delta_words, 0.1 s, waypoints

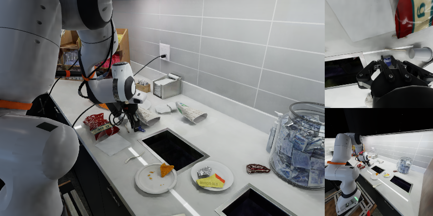R -140 559 910, 9 99 12, -47 -7 88, 32. Camera 574, 0 44 90, 100 0 0

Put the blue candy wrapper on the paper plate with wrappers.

R left 1 up 17 near 9 tipaway 0 close 32
